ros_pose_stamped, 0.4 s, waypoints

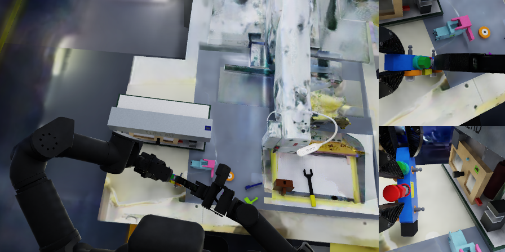R 331 6 138, 38 68 -62, -13 -63 -77, 38. L 357 91 167, 8 -32 -95, -93 33 -19, 26. Camera 62 -41 1441, 37 2 -93, 9 -100 1
right_pose: {position: {x: 0.3307, y: 0.0056, z: 0.1383}, orientation: {x: -0.890, y: 0.141, z: -0.147, w: 0.408}}
right_gripper: {position: 0.0382}
left_pose: {position: {x: 0.3570, y: 0.0907, z: 0.1673}, orientation: {x: 0.557, y: -0.814, z: 0.155, w: 0.059}}
left_gripper: {position: 0.0259}

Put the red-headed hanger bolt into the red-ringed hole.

right_pose: {position: {x: 0.3304, y: 0.0037, z: 0.1370}, orientation: {x: -0.873, y: -0.233, z: -0.296, w: 0.311}}
right_gripper: {position: 0.0378}
left_pose: {position: {x: 0.3572, y: 0.0908, z: 0.1673}, orientation: {x: 0.557, y: -0.814, z: 0.155, w: 0.059}}
left_gripper: {position: 0.0000}
